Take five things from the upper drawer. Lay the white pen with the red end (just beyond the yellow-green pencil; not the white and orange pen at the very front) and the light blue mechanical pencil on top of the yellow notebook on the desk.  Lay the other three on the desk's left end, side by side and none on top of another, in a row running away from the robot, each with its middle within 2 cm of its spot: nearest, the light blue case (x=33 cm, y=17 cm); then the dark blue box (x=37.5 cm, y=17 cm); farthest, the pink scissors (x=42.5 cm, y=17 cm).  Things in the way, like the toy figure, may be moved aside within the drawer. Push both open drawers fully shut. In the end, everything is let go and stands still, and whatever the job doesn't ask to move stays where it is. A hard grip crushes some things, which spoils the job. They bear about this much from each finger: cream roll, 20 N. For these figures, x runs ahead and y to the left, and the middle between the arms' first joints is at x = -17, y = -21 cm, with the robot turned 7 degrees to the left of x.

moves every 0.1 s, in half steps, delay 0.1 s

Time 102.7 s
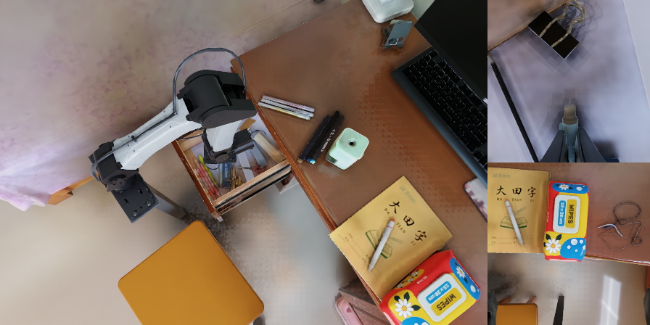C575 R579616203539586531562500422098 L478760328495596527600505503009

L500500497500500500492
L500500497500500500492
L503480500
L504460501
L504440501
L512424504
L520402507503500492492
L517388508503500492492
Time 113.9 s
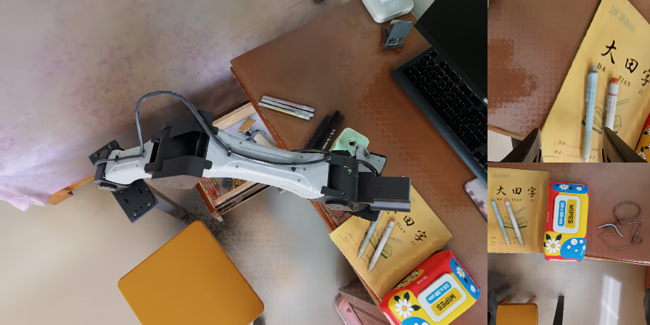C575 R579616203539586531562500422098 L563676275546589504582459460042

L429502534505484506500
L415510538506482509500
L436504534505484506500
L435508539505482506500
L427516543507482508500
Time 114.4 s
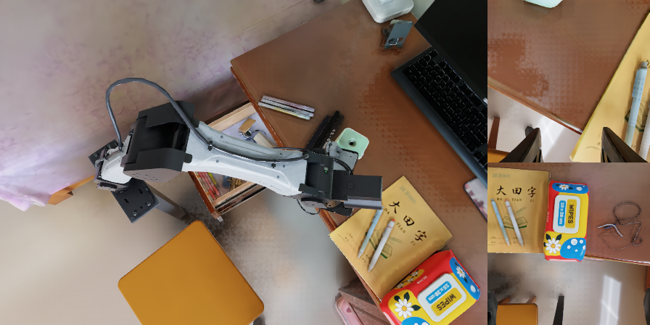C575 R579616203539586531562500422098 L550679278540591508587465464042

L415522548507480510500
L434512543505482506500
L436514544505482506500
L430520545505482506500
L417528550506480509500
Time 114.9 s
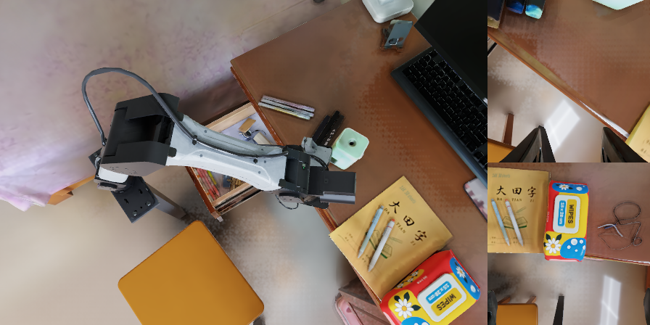C575 R579616203539586531562500422098 L537685283534593512591471470042

L434520543504484508500
L437524543506484509500
L435530546506482509500
L423540552506480512500
L438530545506484509500
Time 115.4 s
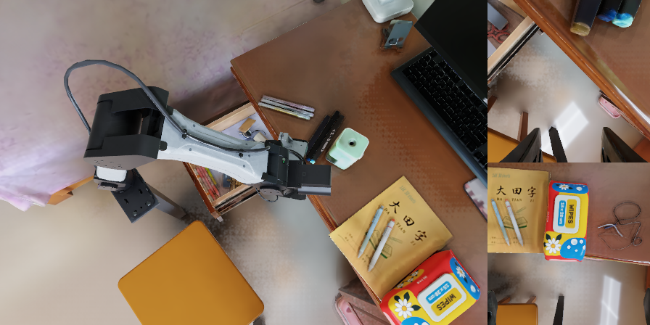C575 R579616203539586531562500422098 L525692289526595515594478476042

L440530545506484509500
L438534548504484508500
L427544555504482511500
L439534547504484511500
L442534543504486511500
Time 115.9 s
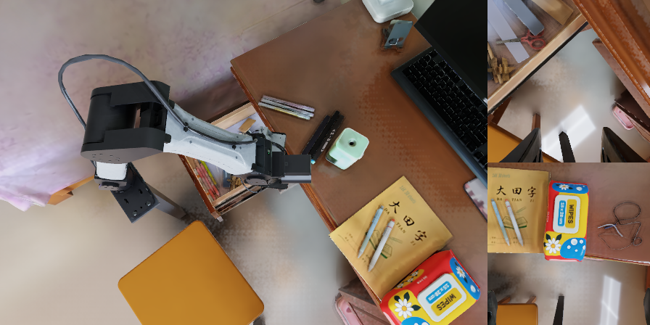C575 R579616203539586531562500422098 L515700296519597518597484483042

L440540545504486511500
L427554553503482515500
L436544544503486515500
L436550541504488518500
L430564542503488520500
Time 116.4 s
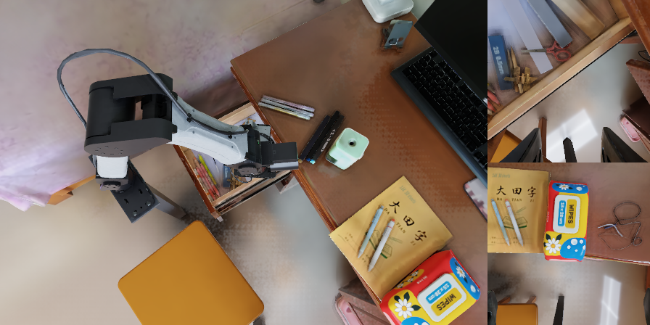C575 R579616203539586531562500422098 L508706304514597519599488491042

L415578548502486524500
L421566538502490524500
L426562534503494520500
L429566537503498512500
L416578541502498514500
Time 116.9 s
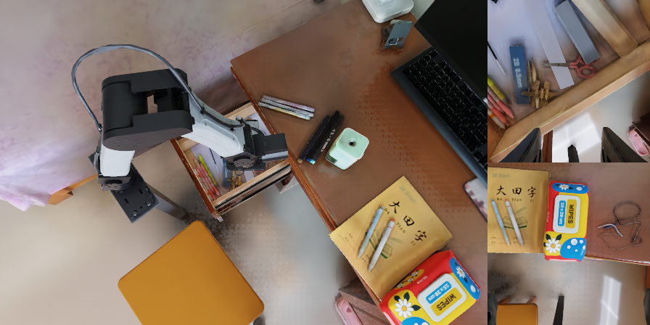C575 R579616203539586531562500422098 L501716311509598520600492498042

L416564531501498518500
L422566526501500518500
L432570526500502513500
L423584529501502516500
L421568518498502519500
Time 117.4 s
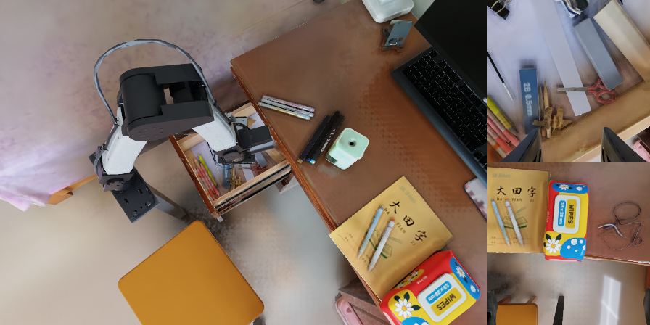C575 R579616203539586531562500422098 L494728318508597521600491500042

L434564507498502516500
L449560504499502512500
L449562501497502513500
L446556499496500515500
L456544499497500513500
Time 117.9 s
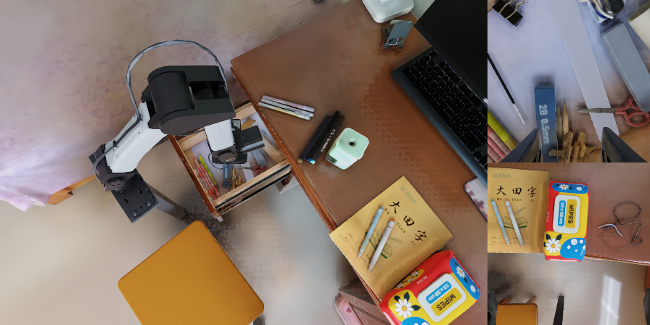C575 R579616203539586531562500422098 L488740321506598521600494499042

L463536499497500510500
L470530500498500509500
L476528499500498507500
L478526499500498507500
L477526500500498507500
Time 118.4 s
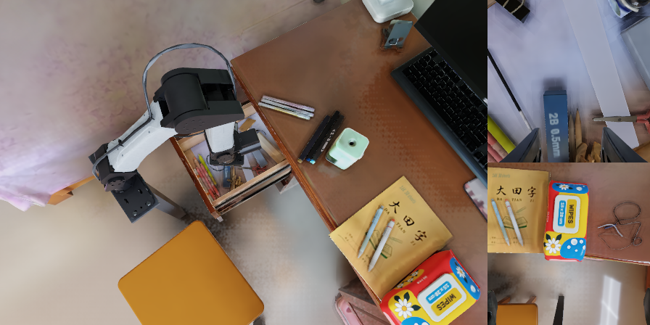C575 R579616203539586531562500422098 L486745321504598521600496498042

L477526500501498506500
L476522499501498506500
L474516498500498507500
L474510498500498507500
L476510499500498507500
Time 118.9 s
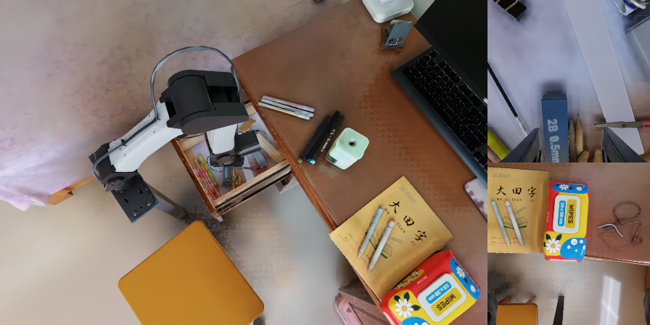C575 R579616203539586531562500422098 L486748321504598521600496498042

L476510499500498507500
L476510499500498507500
L478508499500498507500
L483504499
L486502502
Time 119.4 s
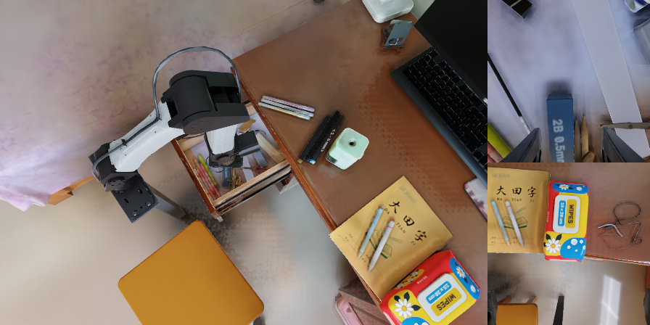C575 R579616203539586531562500422098 L485749321503598520600497498042

L487502500
L490502500
L491500498
L496500499
L496500499
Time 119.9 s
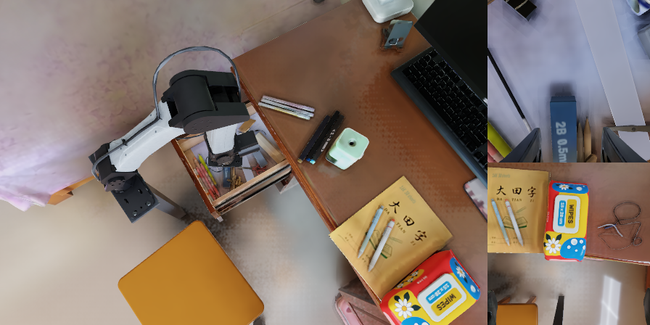C575 R579616203539586531562500422098 L484749321502598521600498499042

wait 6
L500508500
L498516499
L498516499
L505516504
L514514505502500494500
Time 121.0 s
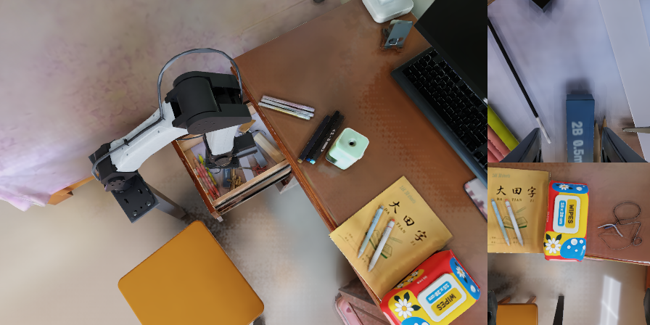C575 R579616203539586531562500422098 L481751320499598520600502499042

L515512507502500494500
L515510507502500494500
L520512507502500494500
L520512507502500494500
L521512509502500494500
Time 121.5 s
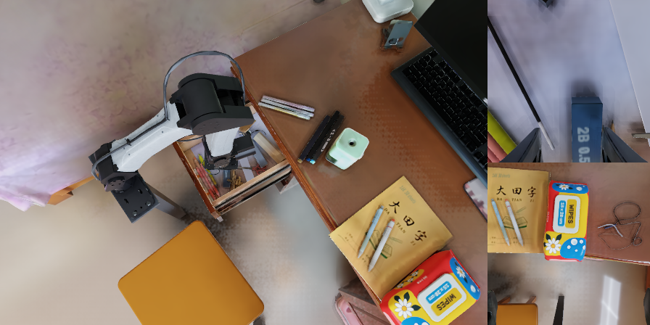C575 R579616203539586531562500422098 L480754320498598520600502499042

L521506509500500493500
L523502510502500491500
L524500508502500491500
L521500506502502494500
L518500503
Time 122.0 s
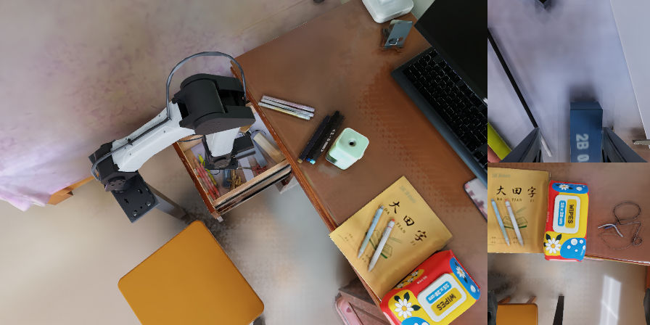C575 R579616203539586531562500422098 L480755320499598520600501499042

L519500505
L516500505
L513500503
L507500500
hold
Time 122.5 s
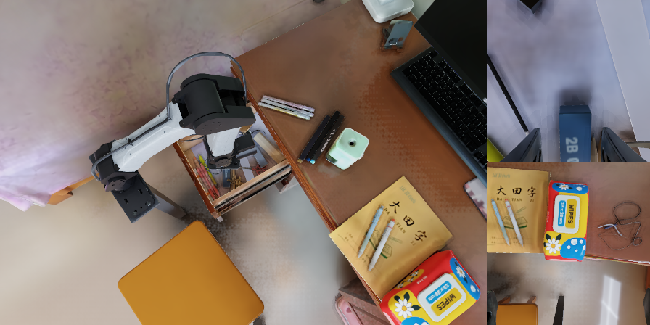C575 R579616203539586531562500422098 L482755321501598521600499499042

hold
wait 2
L501506498
L503510500
L503512500
L503512500
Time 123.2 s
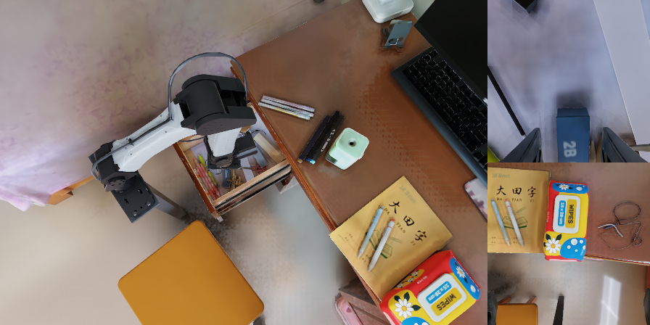C575 R579616203539586531562500422098 L483756321501598521600499499042

L503510500
L503510500
L503506500
L503504500
L500502500498500499473
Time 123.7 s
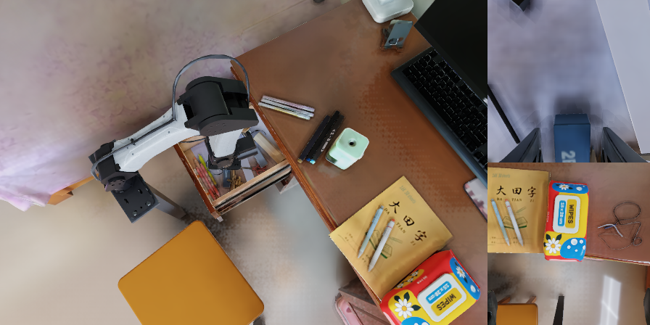C575 R579616203539586531562500422098 L483758321501598521600499499042

L500502500498500499473
L500500500500500500487
L498500499500500500493
L498500499500498500493
L498500499500498500493
L509486512500498497490
L518472526501498496490
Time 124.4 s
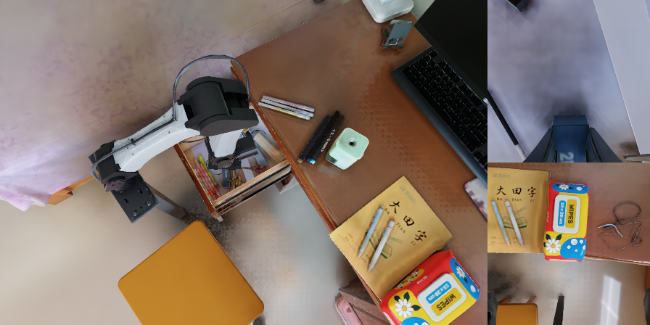C575 R579616203539586531562500422098 L483758322501598521600499498022

L518464542
L521454554502500494490
L528442552503502492490
L528434542502504491490
L524422531503504490490
